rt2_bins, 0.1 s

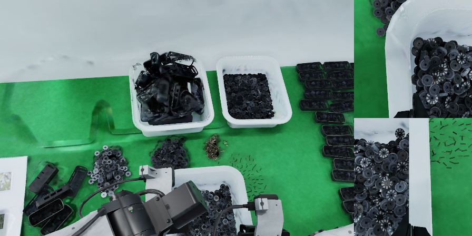R 58 -70 69, 59 18 -79, 1 -98 -21, 2. L 111 85 70, 38 -20 -90, -2 -98 21, 2. Camera -74 84 751, 53 -4 -85, -8 -100 0

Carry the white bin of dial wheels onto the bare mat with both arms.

0 127 128 124 128 128 128 255 127 127 124 128 128 128 255
